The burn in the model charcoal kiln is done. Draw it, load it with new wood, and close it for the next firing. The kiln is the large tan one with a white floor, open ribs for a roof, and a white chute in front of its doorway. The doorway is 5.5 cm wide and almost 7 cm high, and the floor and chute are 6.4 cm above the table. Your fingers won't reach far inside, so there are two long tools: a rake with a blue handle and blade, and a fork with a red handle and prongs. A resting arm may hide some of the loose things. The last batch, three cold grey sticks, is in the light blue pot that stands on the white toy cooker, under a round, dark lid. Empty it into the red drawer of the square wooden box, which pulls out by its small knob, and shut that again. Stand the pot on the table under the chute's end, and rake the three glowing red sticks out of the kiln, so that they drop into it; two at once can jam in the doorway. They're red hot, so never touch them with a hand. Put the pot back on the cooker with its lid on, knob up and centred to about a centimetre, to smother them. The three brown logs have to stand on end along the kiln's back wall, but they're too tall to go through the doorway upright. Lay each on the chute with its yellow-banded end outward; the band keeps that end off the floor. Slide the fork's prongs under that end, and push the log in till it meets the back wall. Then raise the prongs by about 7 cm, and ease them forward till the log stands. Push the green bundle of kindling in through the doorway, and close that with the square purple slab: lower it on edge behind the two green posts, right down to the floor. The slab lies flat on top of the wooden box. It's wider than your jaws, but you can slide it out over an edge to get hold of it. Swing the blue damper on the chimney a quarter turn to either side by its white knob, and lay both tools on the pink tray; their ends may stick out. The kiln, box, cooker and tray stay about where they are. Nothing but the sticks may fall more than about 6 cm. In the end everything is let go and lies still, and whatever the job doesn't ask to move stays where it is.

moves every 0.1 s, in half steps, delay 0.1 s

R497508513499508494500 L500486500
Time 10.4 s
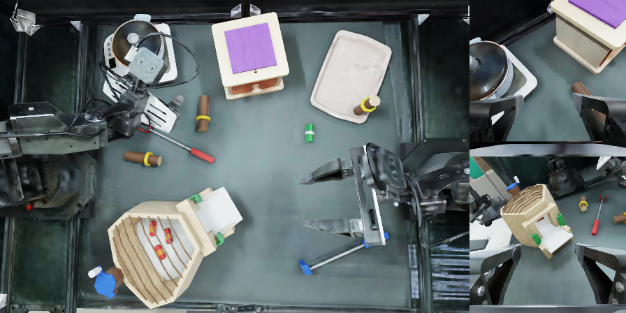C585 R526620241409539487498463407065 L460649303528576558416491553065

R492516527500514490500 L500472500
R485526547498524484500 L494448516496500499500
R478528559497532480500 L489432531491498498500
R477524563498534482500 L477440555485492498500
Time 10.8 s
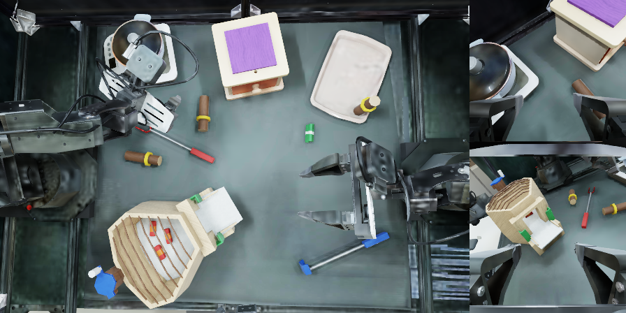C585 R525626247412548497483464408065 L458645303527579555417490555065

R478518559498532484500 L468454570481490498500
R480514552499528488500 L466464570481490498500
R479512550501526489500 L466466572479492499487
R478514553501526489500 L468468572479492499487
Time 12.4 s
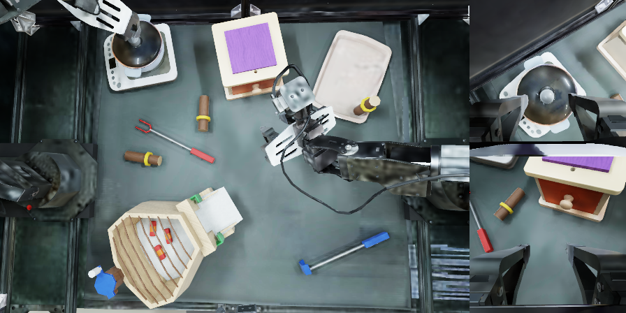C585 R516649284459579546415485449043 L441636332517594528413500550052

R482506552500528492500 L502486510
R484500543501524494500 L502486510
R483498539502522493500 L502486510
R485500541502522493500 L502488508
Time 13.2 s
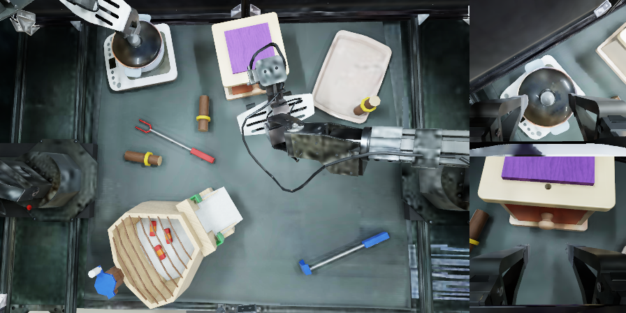C585 R513656297484583553404499473043 L442635333518594529413501550052

R489486523502510500500 L500496502
R489486523502512500500 L500496502
R488486526502512500500 L500496502
R491486521502508501500 L500496502
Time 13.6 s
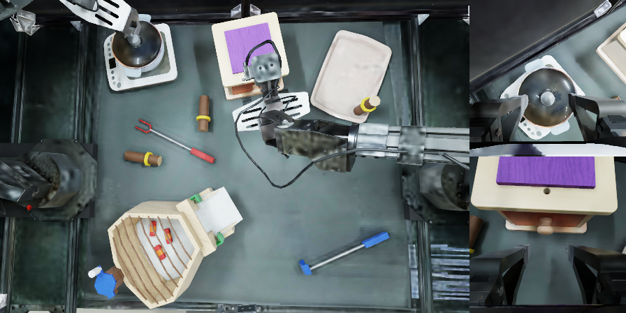C585 R512657299489583554403502478043 L442635333518594529413501550052

R492482516503504503500 L500496502
R491480513503502505500
R490478511503502505500
R492478510503502505500
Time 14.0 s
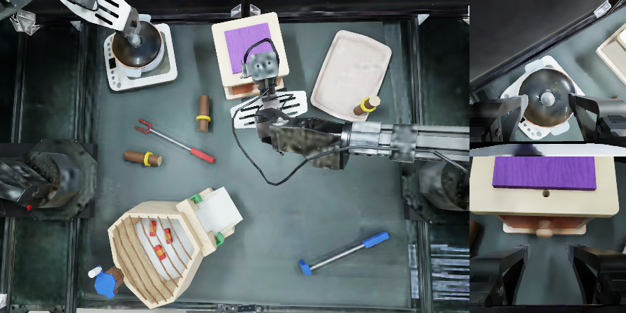C585 R512658300491583554402503480043 L442635333518594530413501550052

R492476510503502505500
R492478510503502505500
R492478510501500506500
R492478510501500506500
R492478510503502505500
R492478510503502505500
R492478510503500505500
R492478510503500505500
R492478510503500505500
R490478509503500505500
R490478509503500505500
R492478508501502506500
R492478508501502506500
R492478508503500505500
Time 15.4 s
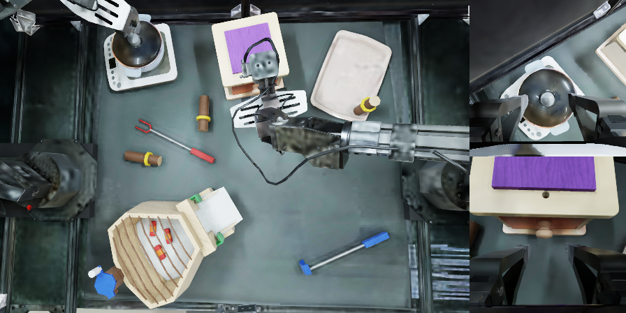C585 R512658300491583554402503480043 L442634333518594530413501550052

R492478510503500505500
R492478510503500505500
R492478508503500505500
R492478510
R492478508
R492478508
R492478508
R492478508
R492478508
R494480508
R495482505
R497486505
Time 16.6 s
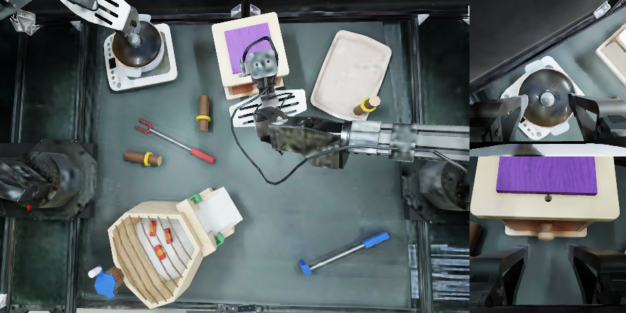C585 R511657301490583555402502479043 L442634333518594530413501550052

R499486504
R496482509 L498500499491498504500
R495482514 L498500499484498510500
R497484511 L493506498473498517500
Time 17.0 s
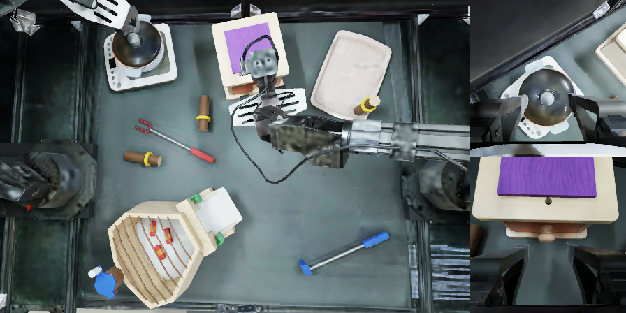C585 R511656301490583555402502480043 L442633333517594528413501550052

R499488506 L491512496466500521500
R500490502 L491512496462500522500
R498490500 L489510497461498524500
R498490500 L493514496473498517500
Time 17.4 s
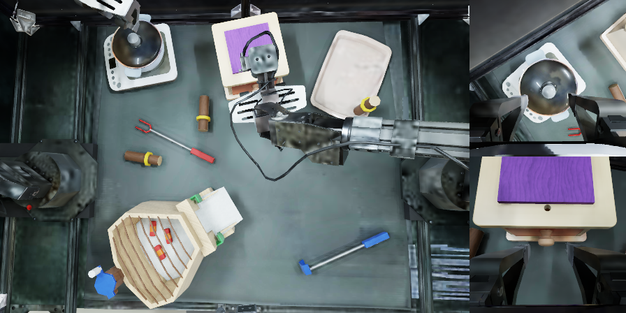C585 R511656302490582556402501480043 L441634333506599510413500549052

R498490500 L495520497485500508500
R498490500 L498522499493500504500
R500492500 L498524499
R498492500 L498524499
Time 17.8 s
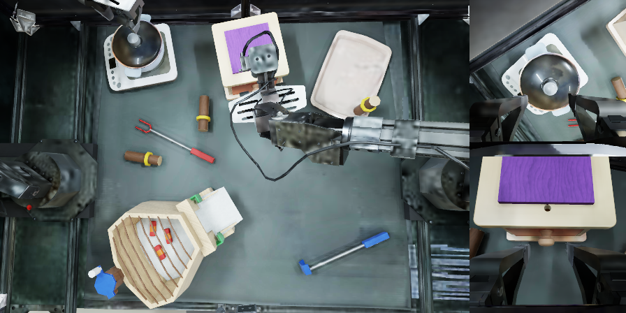C585 R511655302490582556402501480043 L440636332501600502413500549052

R500496500 L497520497
L497518495
L494516493
L494514493
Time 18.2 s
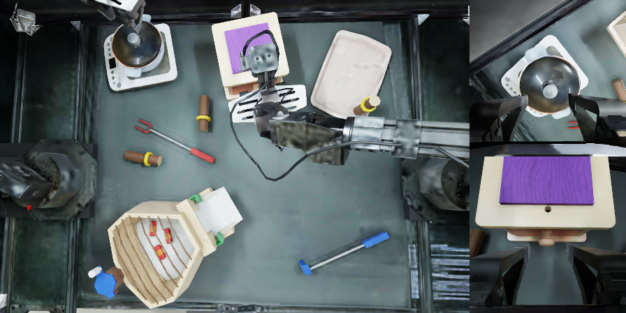C585 R511655302490582556402501480043 L440637333502600502413500549052

L494514493
L494514493
L494514493
L494514493
L496512491
L497508495
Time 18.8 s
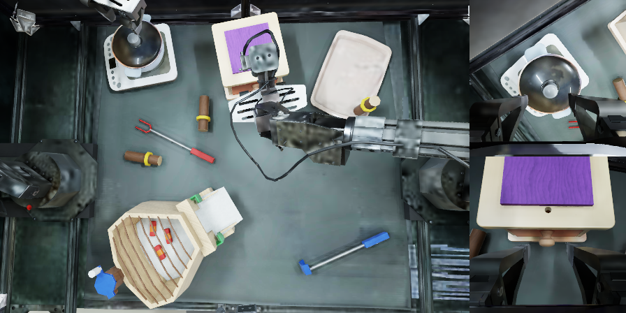C585 R511655302489582556402501480043 L440638333501600501413500549052

L499504496
L500502498
hold
R502520508 L500518498
R503540514498500499500 L499536496
R503556522 L500550498
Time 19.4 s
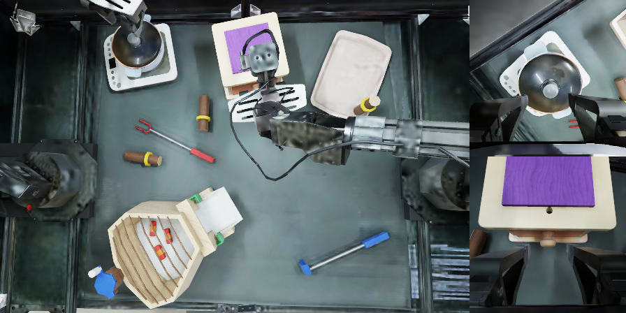C585 R510655303488582556402500480043 L440640332500600500413500549052

R506566523 L500556498
R506564523 L500554498
R503558520 L500548498
R503544512 L500532498
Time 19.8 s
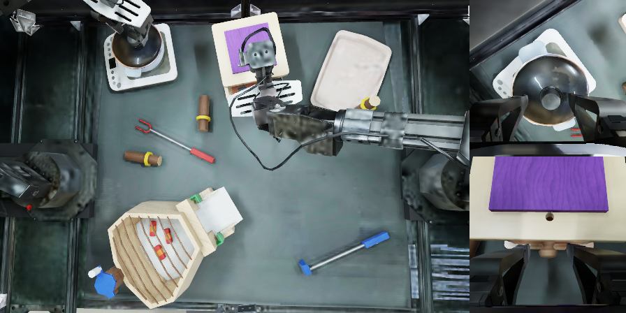C585 R509661307488583555402499480043 L440649332500600500413500549052

R505530505 L500516500
R505522503500502498460 L498510499
R505518503500502498460 L498510499
R507518502500502498472 L498510499
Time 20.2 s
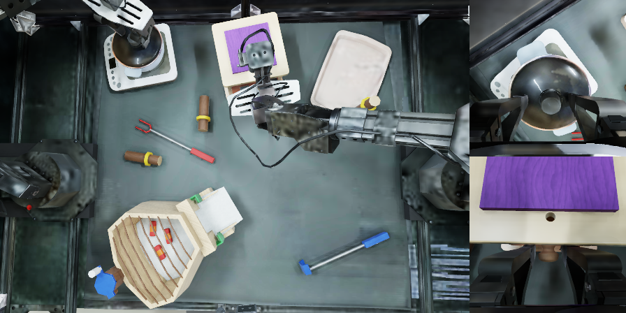C585 R509664308488583555402499479026 L440650332501600501413500549052

R507518502500502498478 L498510500
R507518502499502496478 L498510500
R507518502499502496478 L498512499
R511516485 L498512499498500500460
R515510469500500498490 L498512499498500500460
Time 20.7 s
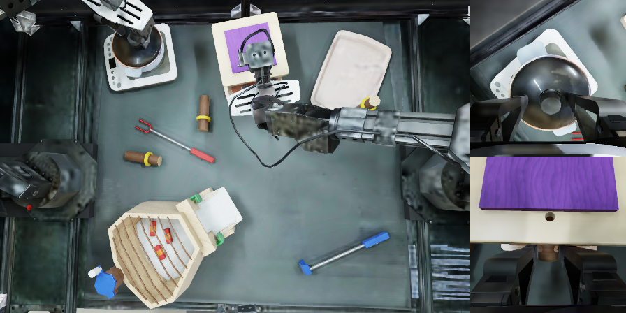C585 R509664308488583555402499479023 L440650332501600501413501549040

R520512454 L496510499499500502461
R519512444 L491510498499500502477
R521512441 L491508498499500502477
R522514441 L491508498499500502477
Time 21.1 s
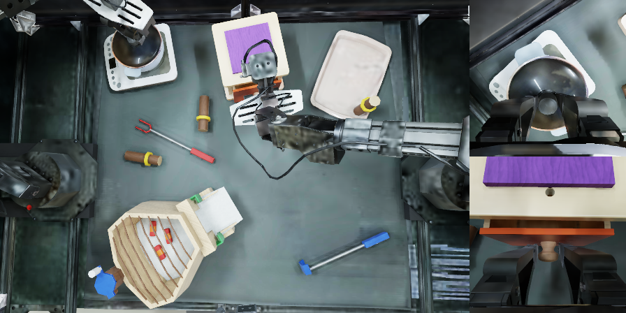C585 R510664302487582555402499479023 L441650332502600501413501549024

R522514441 L494508499
R522512441 L494508499
R522514441 L491508498
R522514441 L491508498
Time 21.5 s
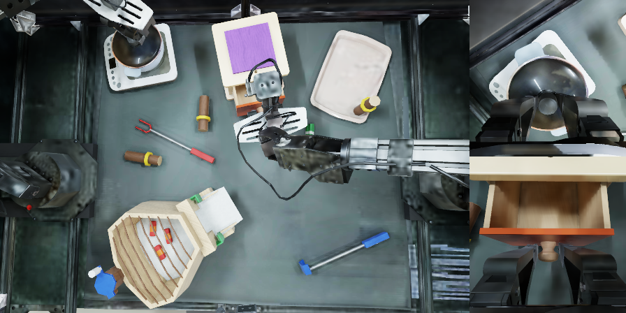C585 R512664292487582555402498479023 L441650332502600501413501549024

R522514447499502494490 L491508498
R521514453499502494490 L494508499
R517514469 L494508499
R516514482 L494508499
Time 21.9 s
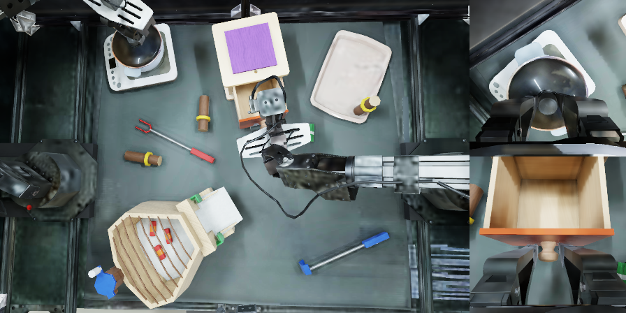C585 R514664284487582555402499479023 L441650332502600501413501549024

R514514490 L494506499
R515514492 L494508499
R515514492499502496520 L494506499
R513514493499502496520 L494506499
R513514493499502496517 L494508499
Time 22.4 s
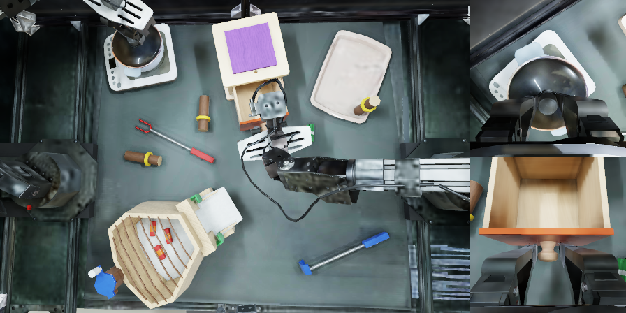C585 R514664284487583555402499479032 L441650332502600501413501549024

R511512493 L494506499
R511512493 L494506499
R511512493 L494506499
R509512494 L494506499
R509498485 L494506499
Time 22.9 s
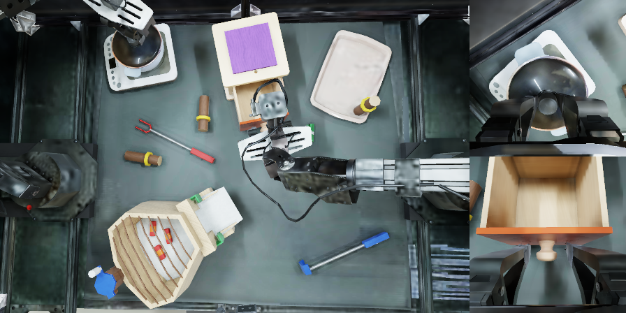C585 R515664284488583555402499480042 L441650332502600501413501549024

R503478479501498498500 L494506499
R509466461501490496500 L494506499
R515460445499484494500 L494506499
R524474438495472489500 L494506499
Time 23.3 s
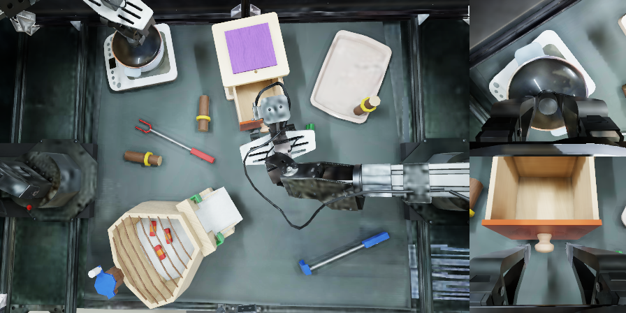C585 R516660280488583555402500478042 L441650332502600501413501549024

R531492435492464485500 L494506499
R532502437492460485500 L494506499
R532506437492460485500 L494506499
R533508434492460485500 L494506499
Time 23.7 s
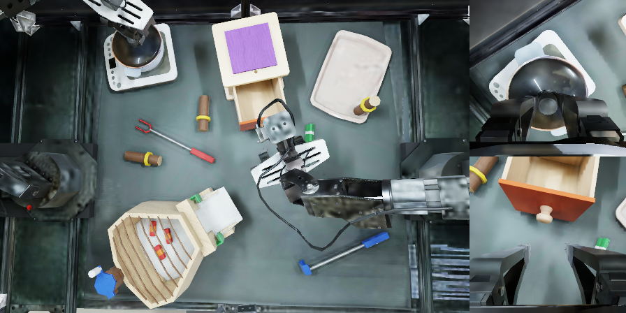C585 R520657270483586549409506459042 L441650332502600501413501549024

R538510435492460483500 L494506499
R538510435492460483500 L494506499
R538512435492460483500 L494506499
R538512435492460483500 L494506499
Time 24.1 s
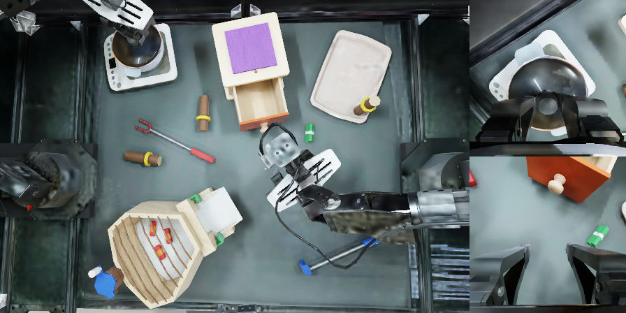C585 R527657258480590539425511435042 L441650332502600501413501549024

R537512433492458483500 L494506499
R537512433492458483500 L494506499
R538512435492460483500 L494506499
R539512435492460483500 L494506499
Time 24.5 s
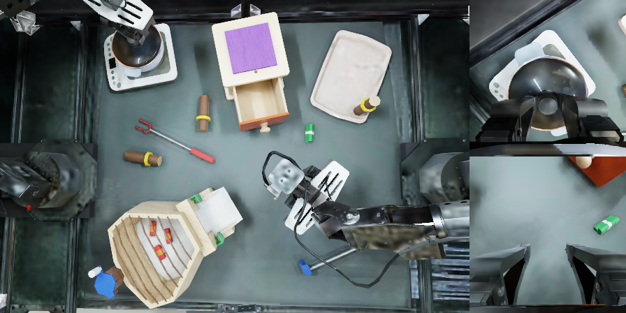C585 R532657249479593531442514420042 L441650332502600501413501549024

R539514435492460483500 L494506499
R539512435492460483500 L494506499
R539512435491460482500 L494506499
R539514435491460482500 L494506499
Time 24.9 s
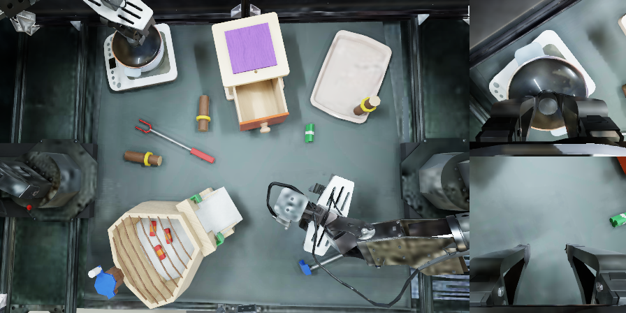C585 R538657237481596521468514406042 L441650332502600501413501549024

R541514434493460481500 L494506499
R542514436493460481500 L494506499
R544514436493460481500 L494506499
R542512436492460483500 L494506499
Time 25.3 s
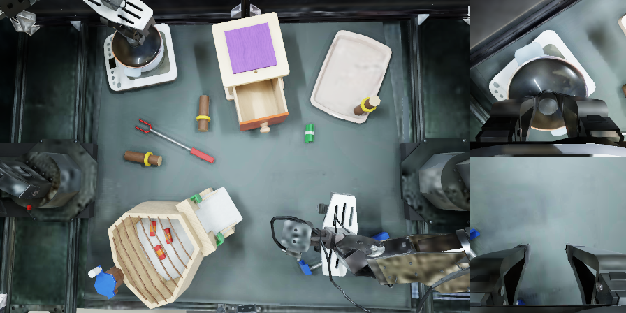C585 R544658226486598513493512401042 L441650332502600501413501549024

R542510436492460483500 L494506499
R542512436491460482500 L494506499
R539510439494462483500 L494506499
R526510454495474487500 L494506499
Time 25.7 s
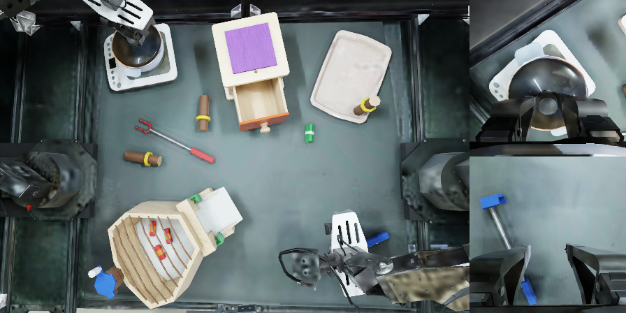C585 R550658218491599506515508402042 L441650332502600501413501549024

R521512458495478489500 L494506499
R517512461495478489500 L494506499
R519514460497478488500 L494506499
R516514465498482490500 L494506499
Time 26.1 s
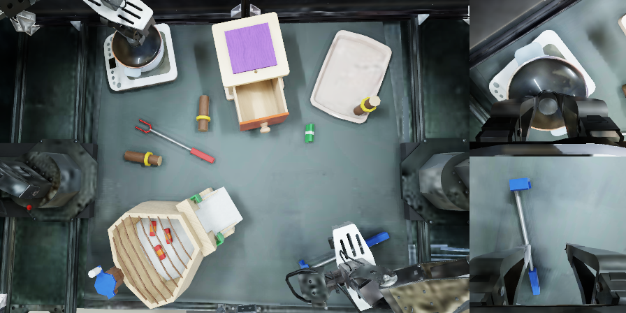C585 R554658212496600503530504405042 L441650332502600501413501549024

R511512477498488492500 L494506499
R506516482499492494500 L494506499
R505522486499496496500 L494506499
R502526485499496496500 L494506499
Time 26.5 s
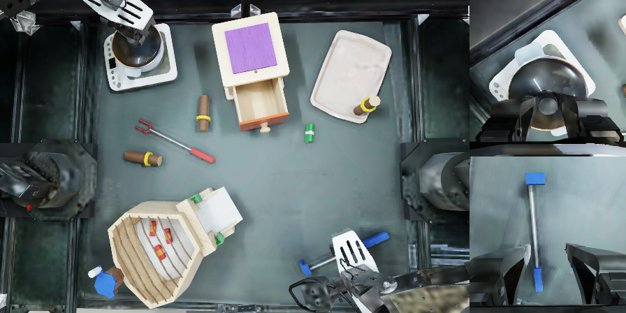C585 R555659209498600501536502407042 L441650332502600501413501549024

R505528486499494496500 L494506499
R508530490501494494500 L494506499
R510524489501496494500 L494506501
R510520491501498494500 L494504501
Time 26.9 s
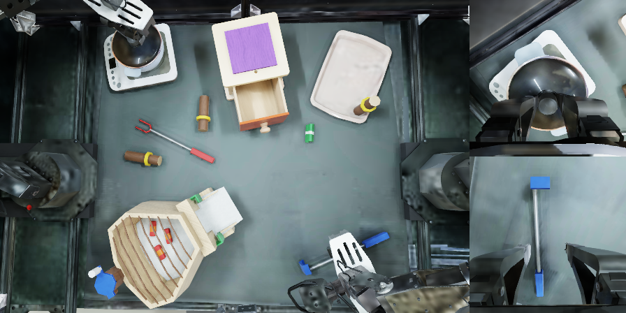C585 R555661208498600500537501407042 L441650332502600501413501549024

R509518494501498496500 L495504503
R507518496 L492506502
R509518496 L492506502
R510518498503498495500 L494506501
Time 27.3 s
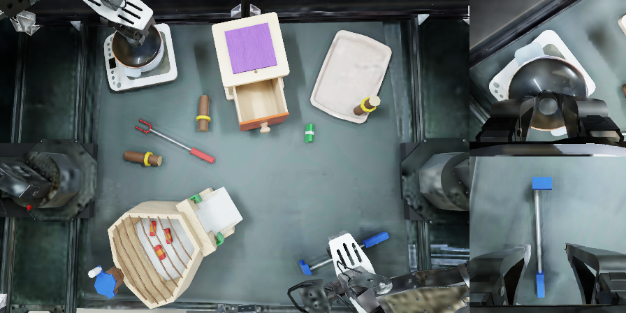C585 R555661207498600500538501407042 L441650332502600501413501549024

R510518498502498493500 L494504501
R510518498502498493500 L492504502
R510516498502498493500 L494506501
R508514498 L494504501
R507514496 L492506502
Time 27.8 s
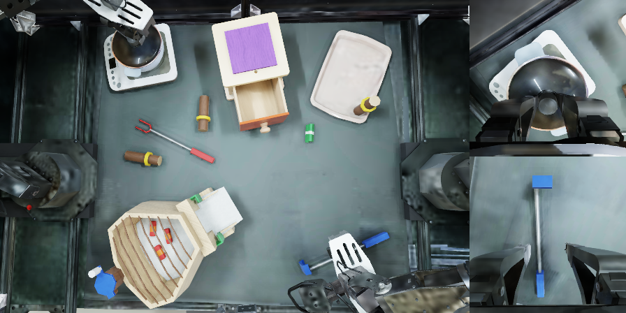C585 R555662207499600501538501407042 L441650332502600501413501549024

R507514496 L494506499
R505514495 L492506502
R505514495 L494506501
R505514495 L494506501
R505514495 L492504502
R505514495 L492506502
R505510495 L494506501
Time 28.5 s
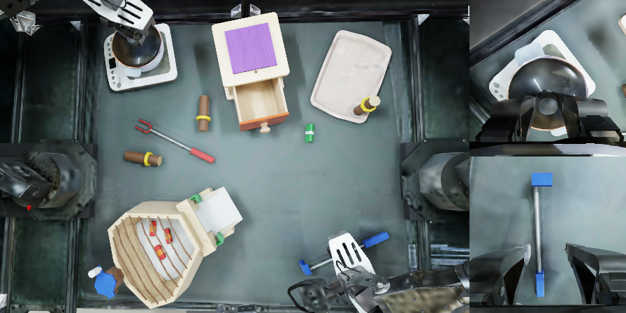C585 R556662207500600501538501407042 L441650332502600501413501549024

R503508495 L494506501
R503508495 L492504502
R503508495 L494506501
R503508495 L494506501
R503508495 L492504502
R501504496 L494506501
L494506501
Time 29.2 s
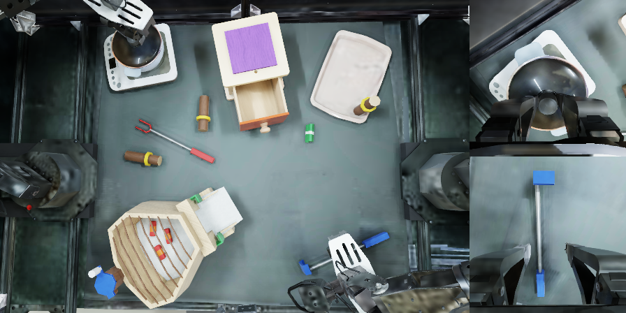C585 R556663207501600502538501408042 L441650332502600501413501549024

L492504502
L494504501
R496498493499504502500 L494506501
R495496487499506502500 L492506502
R494494483499508502500 L494506501
R494492483499510502500 L492506502
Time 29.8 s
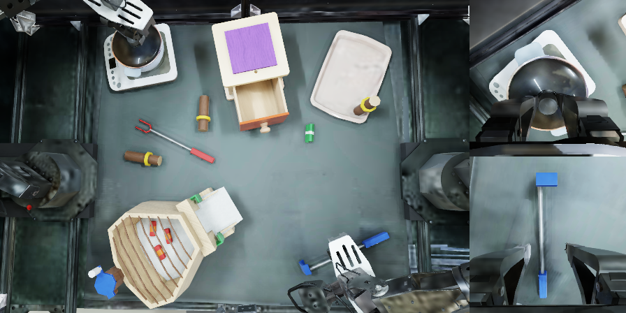C585 R556663206500600501537501407042 L441650332502600501413501549024

R492492485499510502500 L494504501
R492492485499510502500 L494504501
R494494491500508500500 L494506501
R497496495 L492506502
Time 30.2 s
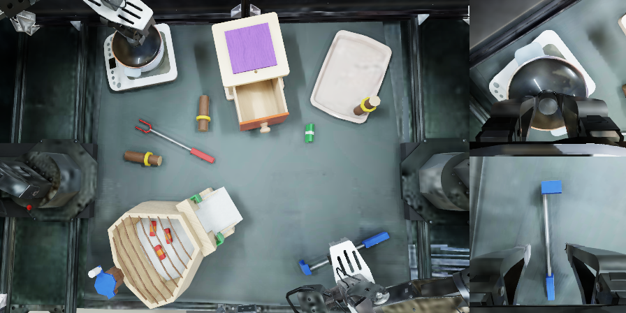C585 R555662203499600500533500405042 L441650332502600501413501549024

L494506501
L494506501
L492504502
L494504501
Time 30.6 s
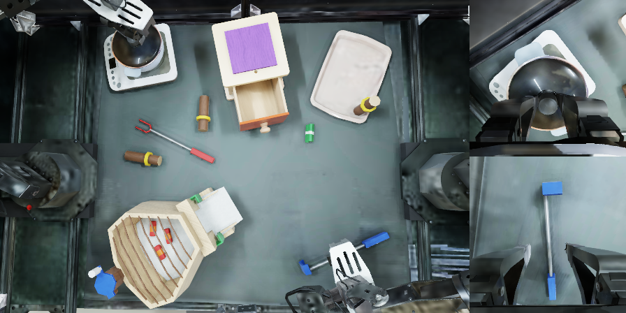C585 R555662203499600500532500405042 L441650332502600501413501549024

L494506501
L494506501
L492504502
L494504501
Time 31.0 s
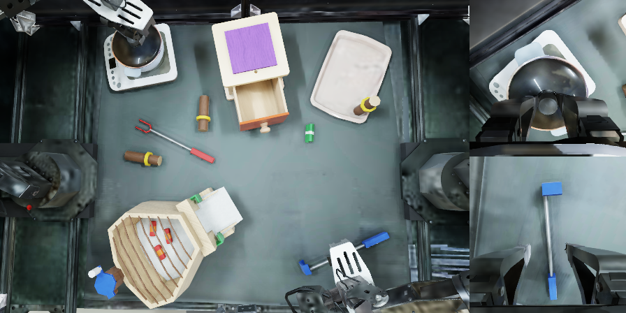C585 R555662203499600500531500405042 L441650332502600501413501549024

L492506502
L494504501
L492506502
L492506502
R497508505500490500500 L494506501
R492518510500482500500 L492506502
R491532513500478500500 L494504501
R493536514500482500500 L494506501
R498538515502488500500 L494506501
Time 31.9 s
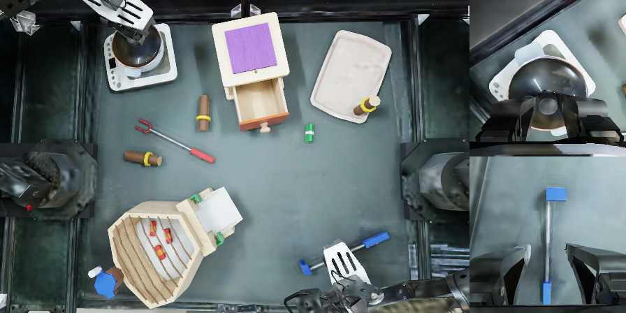C585 R553664203498600500541500409042 L441650332502600501413501549024

R502534516501490498500 L492506502
R503528514501494498500 L492504502
R505526513 L494504501
R507526511 L494506501
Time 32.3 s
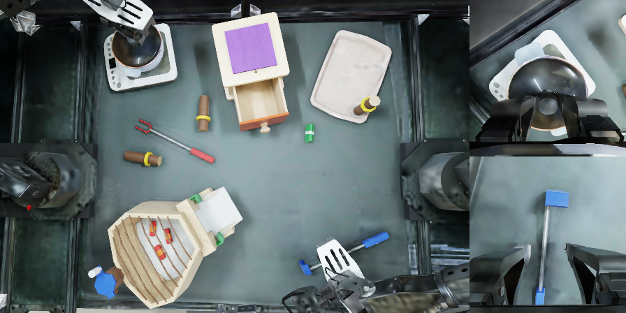C585 R552669203498600499546500411042 L441650332502600501413501549024

R507526511 L492506502
R507526511 L494506501
R507520511 L494506501
R507514513 L492506502
